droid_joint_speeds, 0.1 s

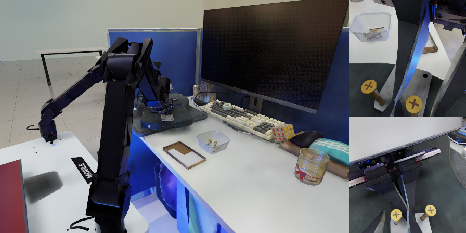R joints 38 112 67 19 -11 -6, 422 50 115, 58 67 -46, 75 -66 -1, 21. L joints -13 146 125 -69 63 91, 444 47 85, -21 -87 -44, -97 23 1, 0. Camera -101 -636 444, 60 69 -40, 75 -66 0

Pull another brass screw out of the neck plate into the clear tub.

[0.00, 0.00, -0.02, 0.03, 0.00, 0.00, 0.75, 0.00, 0.02, 0.02, -0.02, 0.03, 0.00, 1.00]
